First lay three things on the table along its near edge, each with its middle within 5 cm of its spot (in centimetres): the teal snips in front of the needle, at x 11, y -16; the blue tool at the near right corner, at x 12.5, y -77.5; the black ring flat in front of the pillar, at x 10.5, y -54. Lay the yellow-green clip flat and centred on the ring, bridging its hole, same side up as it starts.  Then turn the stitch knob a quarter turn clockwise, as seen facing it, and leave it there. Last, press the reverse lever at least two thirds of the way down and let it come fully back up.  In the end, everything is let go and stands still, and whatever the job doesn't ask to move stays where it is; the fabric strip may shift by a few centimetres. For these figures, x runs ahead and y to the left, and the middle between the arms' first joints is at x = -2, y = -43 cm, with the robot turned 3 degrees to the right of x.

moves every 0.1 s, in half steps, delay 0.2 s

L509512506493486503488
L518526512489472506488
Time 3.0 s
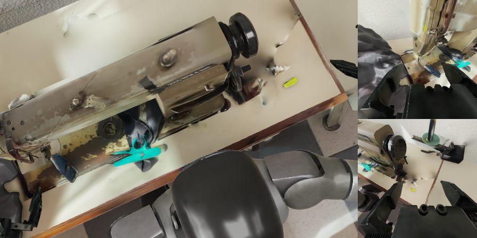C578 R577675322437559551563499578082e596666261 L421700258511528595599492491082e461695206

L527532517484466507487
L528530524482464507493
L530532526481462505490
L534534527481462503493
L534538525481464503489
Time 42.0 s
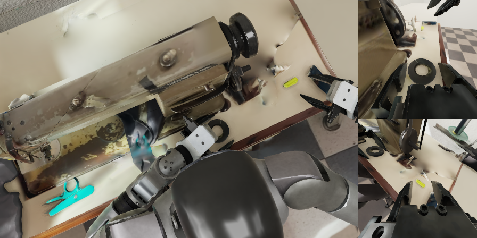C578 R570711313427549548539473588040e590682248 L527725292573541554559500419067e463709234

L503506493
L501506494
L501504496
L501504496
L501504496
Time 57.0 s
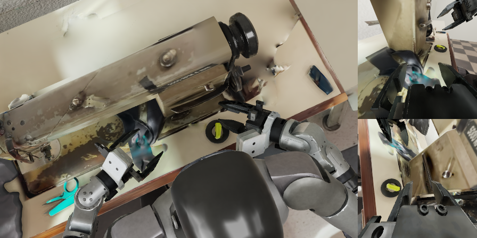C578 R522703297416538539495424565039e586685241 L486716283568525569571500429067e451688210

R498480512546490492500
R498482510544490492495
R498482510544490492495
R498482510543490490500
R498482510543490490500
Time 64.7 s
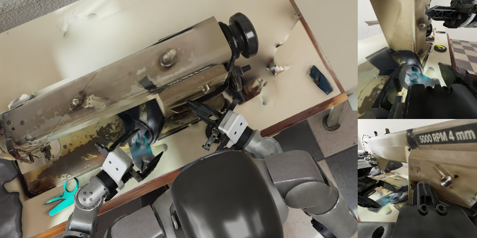C578 R505696300417496555556492583000e576697242 L486716283568525568571500429067e451688210

R500548500493500495500
R502554500491500492500
R502550500494500491500
R504544501496500491500
R504542501496502491500
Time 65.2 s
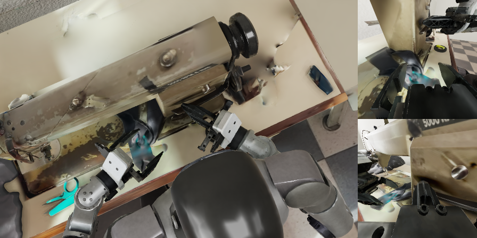C578 R502702299415499552552497585000e575699244 L486716283568525568571500429067e451688210

R506538503494502491500
R506538503494502491500
R506538503496502491500
R506538503496502491500
R506532503496502491500
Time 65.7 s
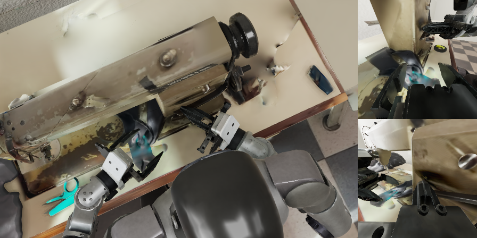C578 R502705299414499551551497586000e574699244 L486716283568525568571500429067e451688210

R507528505494502491500
R507528505494504489500
R507528505494504489500
R507528505494504489500
R509528506494504491500
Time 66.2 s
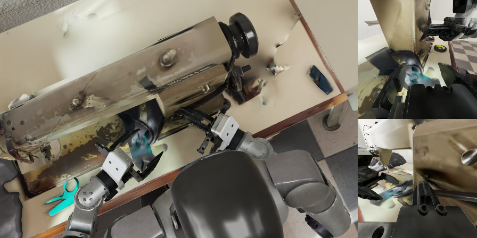C578 R501706299414499551551497586000e574700244 L486716283568525568571500429067e451688210

R509528506494504491500
R509528506494504491500
R509528506494504489500
R509528506494504489500
R509500506494504491500
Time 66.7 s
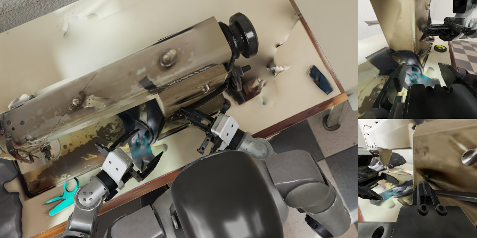C578 R501706298414498551551497586000e574699244 L486716283568525568571500429067e451688210

R509472506494504491500
R522452502492500490514
R535450498491498492508
R560472497488492490530
R572478493491486492525
R574478495495484495514
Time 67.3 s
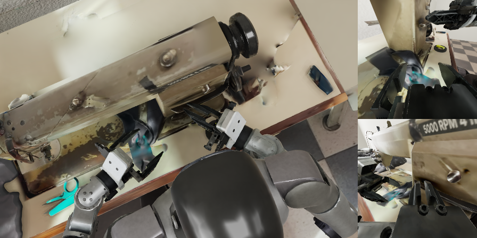C578 R505699298413506549549498587014e578696244 L486716283568525568571500429067e451688210

R564478504498488500528
R555484510500490500527
R549492511500494498514e525458507
R541494510501494496500e523462508
R535496509
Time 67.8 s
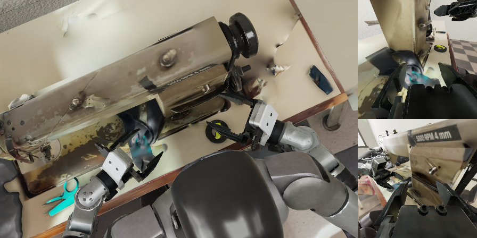C578 R519696297409510539539501592059e587684242 L486716283568525568571500429067e451688210

R529496509500498498500
R525498509
R523498508
R521500506501500496500
R521500506501498496500e511480508
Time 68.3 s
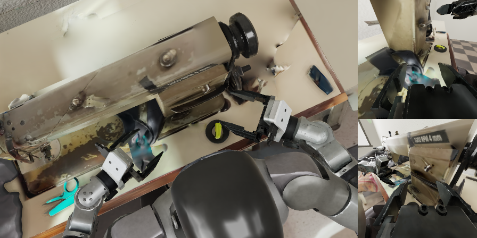C578 R524695297407511536536501593060e590679243 L486716283568525568571500429067e451688210

R521500506e510480510
R517500507
R513498508
R509500508
R509500508
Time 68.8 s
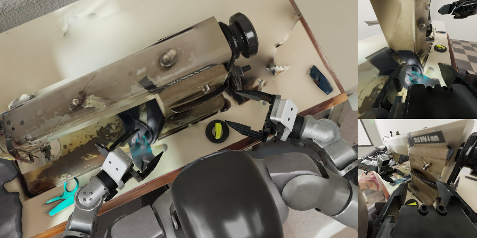C578 R526695297407512534534501594060e591676243 L486716283568525568571500429067e451688210

R509500506
R507500505
R505500505
R504500503
hold
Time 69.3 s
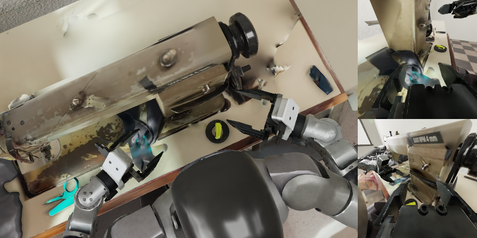C578 R527695297407512534535500594060e591676243 L486716283568525568571500429067e451688210

hold
hold
hold
hold
hold
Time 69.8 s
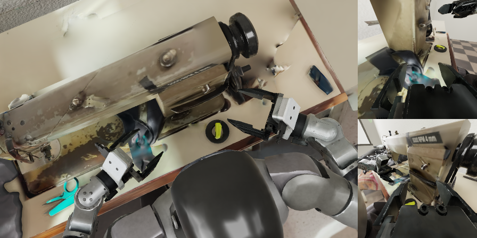C578 R528695298407513535535500594060e591675243 L486716283568525568571500429067e451688210

hold
hold
hold
hold
hold
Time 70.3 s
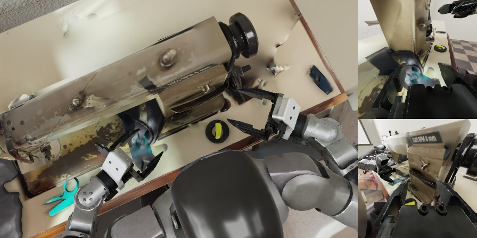C578 R528695298407513535535500594060e591675243 L486716283568525568571500429067e451688210

hold
hold
hold
hold
hold
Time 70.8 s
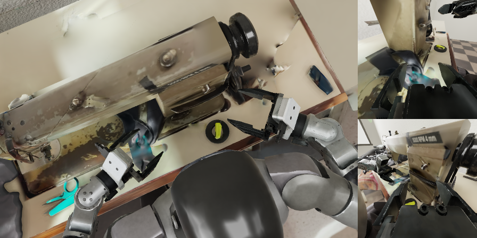C578 R528695298407513535535500594060e591675243 L486716283568525568571500429067e451688210

done
